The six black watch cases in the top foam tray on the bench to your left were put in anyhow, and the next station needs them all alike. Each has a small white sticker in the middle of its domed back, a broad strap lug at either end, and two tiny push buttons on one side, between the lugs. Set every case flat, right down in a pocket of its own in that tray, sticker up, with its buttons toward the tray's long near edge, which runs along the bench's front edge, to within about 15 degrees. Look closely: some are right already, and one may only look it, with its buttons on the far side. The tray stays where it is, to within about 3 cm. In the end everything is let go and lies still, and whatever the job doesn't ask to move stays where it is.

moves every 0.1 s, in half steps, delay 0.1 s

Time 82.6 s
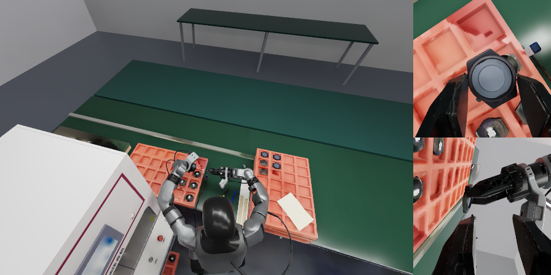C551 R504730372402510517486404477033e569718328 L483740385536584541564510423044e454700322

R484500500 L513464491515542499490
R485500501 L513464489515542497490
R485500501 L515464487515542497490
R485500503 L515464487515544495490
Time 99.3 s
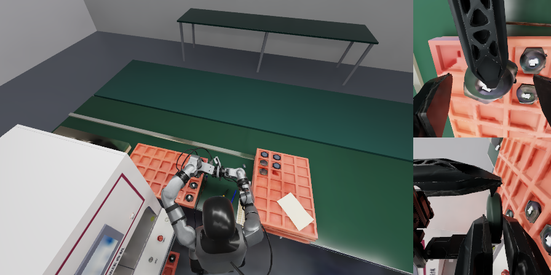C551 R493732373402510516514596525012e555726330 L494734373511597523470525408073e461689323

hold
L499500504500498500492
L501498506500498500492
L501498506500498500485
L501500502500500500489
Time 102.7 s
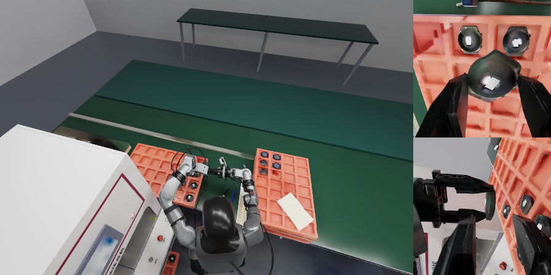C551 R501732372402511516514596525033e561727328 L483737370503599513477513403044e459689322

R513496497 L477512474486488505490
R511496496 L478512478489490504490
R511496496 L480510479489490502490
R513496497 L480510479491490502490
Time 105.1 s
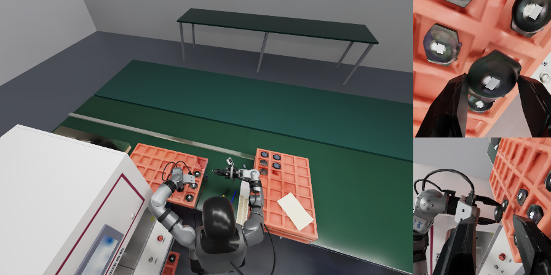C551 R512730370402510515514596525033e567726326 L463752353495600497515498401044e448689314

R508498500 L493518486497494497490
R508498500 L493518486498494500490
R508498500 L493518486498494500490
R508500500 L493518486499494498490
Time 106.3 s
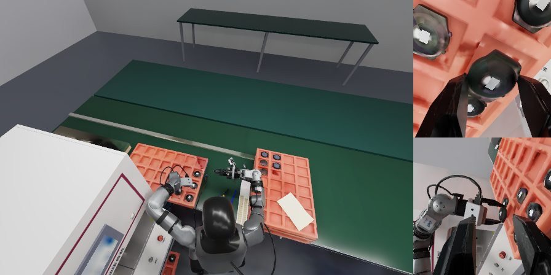C551 R514729369402510515514596525033e568726326 L460756351497600500523500403044e445691311

R508502500 L497516487
R508500500 L497516487499496498490
R506502499 L498512489
R506502501 L500510490
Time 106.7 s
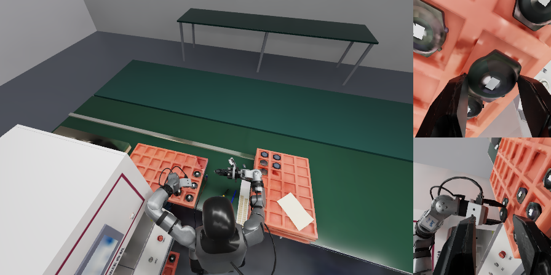C551 R514729369402510515514596525033e569725326 L459758350498600500525501403044e445692310

R504500501 L502508492
R504502501 L502508490
L502508492
L502508492
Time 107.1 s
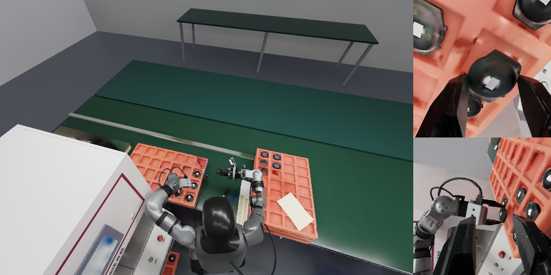C551 R515730369402510516514596525033e569725325 L459758350498600500525501403044e444692310

L501506494
L501502496
hold
hold
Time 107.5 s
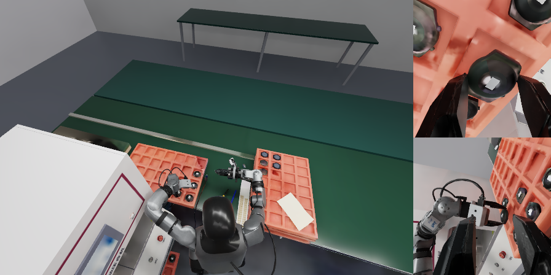C551 R515729369402510516513596525033e569726325 L459759349498600499525499403044e444692310

hold
L498504500500494500490
L499506498498490500490
L499514498500492500490
L500518502
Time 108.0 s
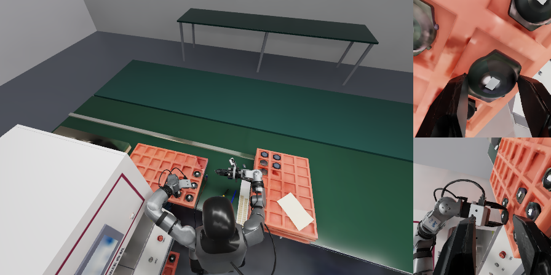C551 R515729369402510516513596525033e569726325 L459760348499600498529499404044e444693310

L500516502
L501514502
L501512502
L500516502
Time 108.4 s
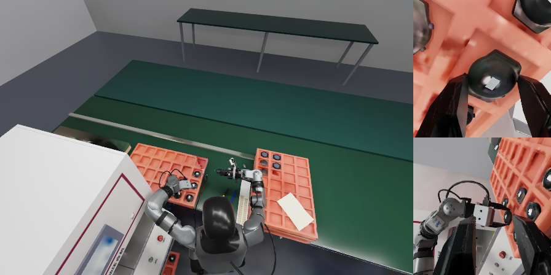C551 R515729369402510516513596525033e569726325 L458763348498600498530499405044e444694311

L499512504
L501508504
L503506505
L501504502
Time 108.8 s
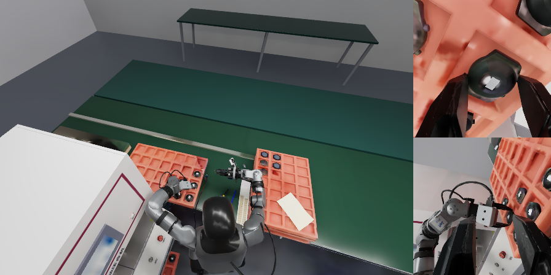C551 R515729369402510516513596525033e569726325 L458765348498600499530499405044e444695311

L501504502
hold
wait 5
L500502502500500500514
L500502502500500500507
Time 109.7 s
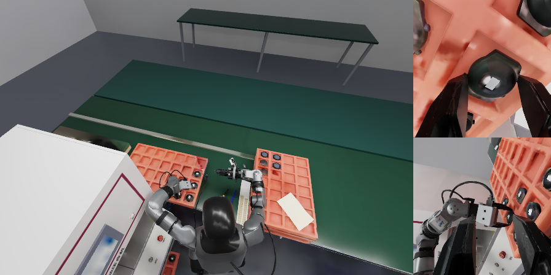C551 R515729369402510516513596525033e569726325 L458765349499600499531499405047e444695311

hold
hold
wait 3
L500480502
L501458504
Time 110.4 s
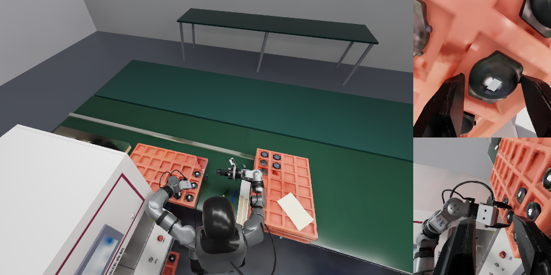C551 R515729369402510516513596525033e569726325 L458765349499600498530499405050e444695311

L501452504
L495458503
L494482499
L494496501
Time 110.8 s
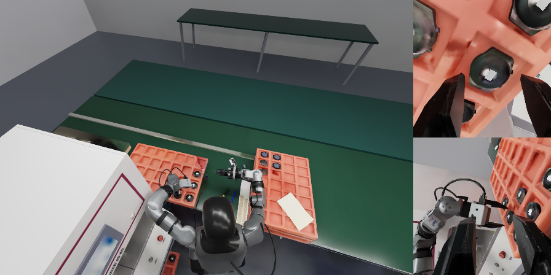C551 R515729369402510516513596525033e569726325 L459759349500600497530498405050e445693311

L503472513503500503519
L513446522503500503520
L519424531503498503511
L521420534
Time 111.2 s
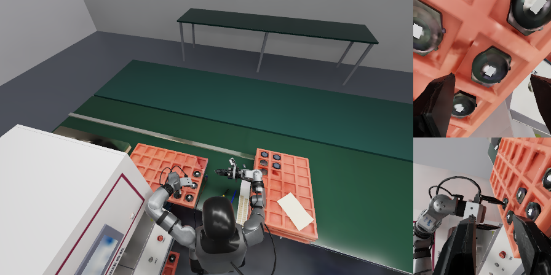C551 R515729369402510516513596525033e569726325 L461755350499600497529497404069e446691311

L515430530
L510442525
L506462518
L501476513
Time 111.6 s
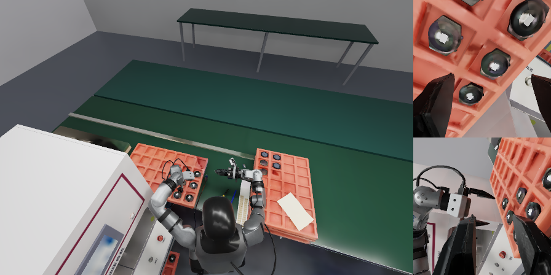C551 R515729369402510516513596525033e569726325 L464745354499600496530497405069e449687313

L500484510
L498484510506500501500
L498484510506500501500
L498486508506500501500
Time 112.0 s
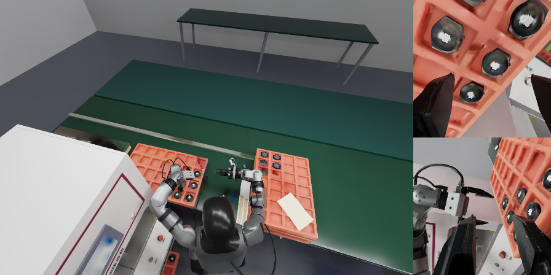C551 R515729369402510516513596525033e569726325 L464744354499600496530497405069e450686314

L499490506
L501494504
L501496502
hold
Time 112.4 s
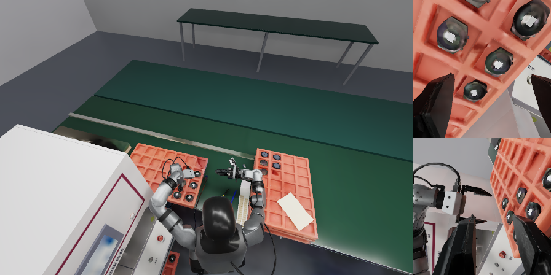C551 R515729369402510516513596525033e569726325 L464743355499600498530499404069e450686313

hold
hold
hold
hold
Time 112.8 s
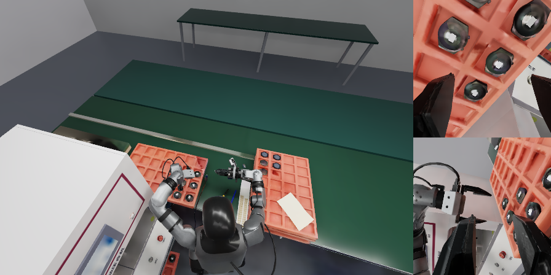C551 R515729369402510516513596525033e569726325 L464743355499600499529499404069e450686313

hold
hold
hold
hold
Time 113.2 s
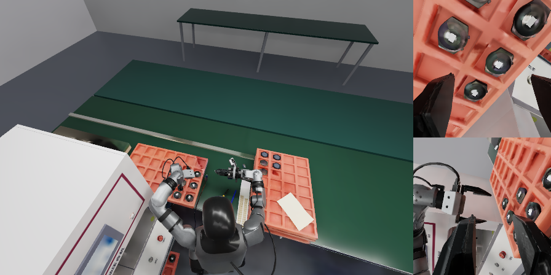C551 R515729369402510516513596525033e569726325 L464743355499600499530499404069e450686313

hold
hold
hold
hold
